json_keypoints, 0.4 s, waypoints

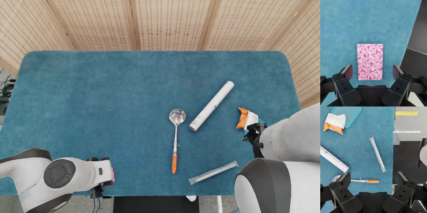R 329 -243 322, 1 -1 -100, -100 -5 -1, 85. L 252 234 44, 0 -2 -100, -96 -29 1, 76. Camera 243 -3 873, 37 2 -93, 6 -100 0
{"right": {"points": [328.2, -241.6, 442.5, 381.8, -240.5, 322.9, 276.9, -245.3, 322.0]}, "left": {"points": [252.3, 236.9, 164.4, 205.8, 220.3, 45.0, 297.6, 247.9, 43.9]}}

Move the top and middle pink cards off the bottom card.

{"left": {"points": [257.5, 233.1, 126.6, 211.6, 220.3, 6.5, 303.5, 247.9, 6.7]}}
